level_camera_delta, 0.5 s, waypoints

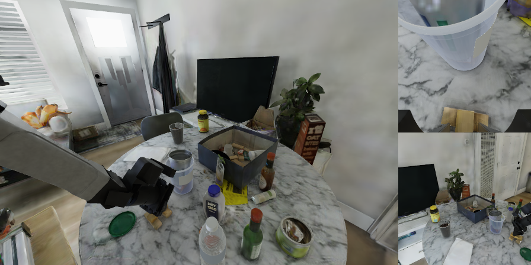R -167 470 355, 24 75 62, 86 13 -49, 40. Camera 511, -2 45 89, 100 5 0

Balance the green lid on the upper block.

R434472445458539531484
